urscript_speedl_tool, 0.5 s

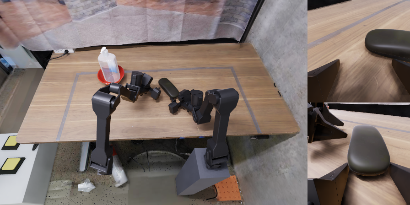R 131 822 580, -54 37 76, 81 0 58, 59. L 0 810 656, 57 50 66, 76 0 -65, 86. Camera 834, 0 84 55, 100 0 0

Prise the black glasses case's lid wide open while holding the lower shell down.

speedl(in_tool([0.004, 0.002, 0.000, 0.00, 0.00, 0.00]), a=5) # right
rq_move(123) # right
speedl(in_tool([0.014, 0.009, 0.025, -0.01, 0.00, 0.00]), a=5) # left
rq_move(0) # left
